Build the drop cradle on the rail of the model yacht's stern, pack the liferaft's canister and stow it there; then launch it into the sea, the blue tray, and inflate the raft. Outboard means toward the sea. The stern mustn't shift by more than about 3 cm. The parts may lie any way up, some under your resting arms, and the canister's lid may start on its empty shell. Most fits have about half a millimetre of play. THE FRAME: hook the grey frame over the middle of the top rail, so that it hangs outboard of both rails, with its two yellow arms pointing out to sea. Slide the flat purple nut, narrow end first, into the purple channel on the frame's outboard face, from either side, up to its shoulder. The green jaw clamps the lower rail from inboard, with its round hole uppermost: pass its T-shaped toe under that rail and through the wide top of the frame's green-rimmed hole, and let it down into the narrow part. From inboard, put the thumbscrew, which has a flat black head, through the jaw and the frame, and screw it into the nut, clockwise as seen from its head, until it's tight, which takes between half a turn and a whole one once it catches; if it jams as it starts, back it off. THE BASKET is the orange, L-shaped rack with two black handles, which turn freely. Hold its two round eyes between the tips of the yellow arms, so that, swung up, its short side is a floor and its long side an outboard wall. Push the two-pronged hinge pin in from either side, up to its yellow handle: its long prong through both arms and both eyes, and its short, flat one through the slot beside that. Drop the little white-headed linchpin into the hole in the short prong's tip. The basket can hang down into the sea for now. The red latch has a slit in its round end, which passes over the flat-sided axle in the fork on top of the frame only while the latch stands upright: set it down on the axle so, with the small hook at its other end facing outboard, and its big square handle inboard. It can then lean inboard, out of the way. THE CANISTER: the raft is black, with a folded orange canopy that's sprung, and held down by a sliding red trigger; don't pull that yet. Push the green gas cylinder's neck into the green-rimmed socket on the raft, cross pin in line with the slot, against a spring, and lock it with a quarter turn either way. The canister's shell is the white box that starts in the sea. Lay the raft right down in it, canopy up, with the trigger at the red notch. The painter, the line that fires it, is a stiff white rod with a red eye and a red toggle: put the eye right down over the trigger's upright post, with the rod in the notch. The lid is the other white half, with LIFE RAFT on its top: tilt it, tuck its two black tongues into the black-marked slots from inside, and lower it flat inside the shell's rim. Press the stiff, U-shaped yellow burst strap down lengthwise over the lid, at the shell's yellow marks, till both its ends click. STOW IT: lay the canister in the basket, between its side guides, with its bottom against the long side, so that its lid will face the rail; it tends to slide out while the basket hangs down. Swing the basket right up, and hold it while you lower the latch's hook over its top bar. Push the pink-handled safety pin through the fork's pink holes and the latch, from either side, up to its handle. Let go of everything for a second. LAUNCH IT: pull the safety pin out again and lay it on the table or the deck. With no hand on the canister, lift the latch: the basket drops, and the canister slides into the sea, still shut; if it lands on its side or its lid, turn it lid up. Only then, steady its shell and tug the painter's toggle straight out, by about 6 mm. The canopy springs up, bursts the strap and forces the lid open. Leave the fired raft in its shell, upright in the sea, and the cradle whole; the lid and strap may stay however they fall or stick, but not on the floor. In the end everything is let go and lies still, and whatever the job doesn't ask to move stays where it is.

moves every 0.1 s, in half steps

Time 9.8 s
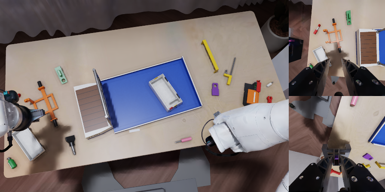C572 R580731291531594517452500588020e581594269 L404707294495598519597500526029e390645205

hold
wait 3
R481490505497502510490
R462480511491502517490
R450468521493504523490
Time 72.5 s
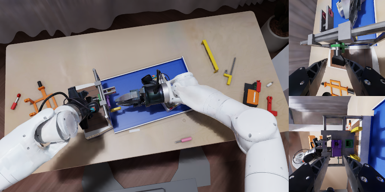C572 R475714311402501481501600500038e576664275 L448715314513583554526550417044e392638220

L494476483
L497466481
L499466482
L499478490
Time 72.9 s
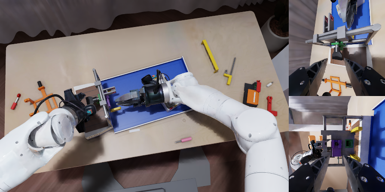C572 R475714311402501481501600500038e576664275 L447710311513583554526550417044e391636216

L501490496
hold
hold
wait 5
L500480500495496489500
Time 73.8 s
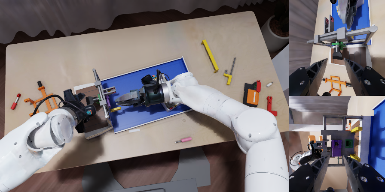C572 R475714311402501481501600500038e576664275 L448709310515583554527549417044e391636215

L500462500491494477500
L493464505490492470500
L490482503486492468500
L488496500487492466500
